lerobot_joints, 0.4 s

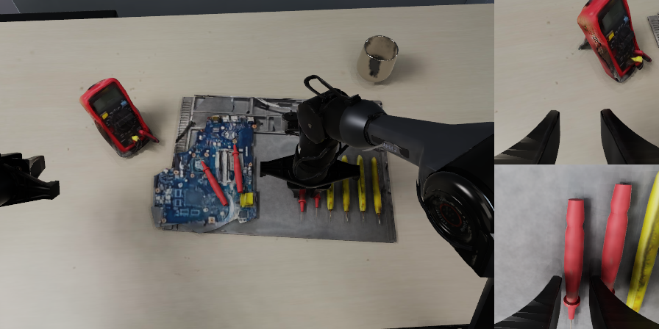R joints 36 114 -67 5 51 31, 290 -120 23, -4 -1 -100, -11 -99 1, 20. L joints 19 61 -34 -51 38 67, 286 311 166, 72 -14 -68, -19 -98 0, 29. Camera -18 -3 715, 46 -2 -89, -4 -100 0
{"right_j1.pos": 35.7, "right_j2.pos": 114.3, "right_j3.pos": -66.6, "right_j4.pos": 5.3, "right_j5.pos": 51.4, "right_j6.pos": 31.3, "right_grip.pos": 21, "left_j1.pos": 18.9, "left_j2.pos": 60.7, "left_j3.pos": -34.0, "left_j4.pos": -50.6, "left_j5.pos": 38.0, "left_j6.pos": 66.6, "left_grip.pos": 30}

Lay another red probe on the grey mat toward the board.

{"right_j1.pos": 41.9, "right_j2.pos": 110.8, "right_j3.pos": -74.7, "right_j4.pos": 0.0, "right_j5.pos": 56.8, "right_j6.pos": 25.1, "right_grip.pos": 34, "left_j1.pos": 18.9, "left_j2.pos": 60.7, "left_j3.pos": -34.0, "left_j4.pos": -50.6, "left_j5.pos": 38.0, "left_j6.pos": 66.6, "left_grip.pos": 30}
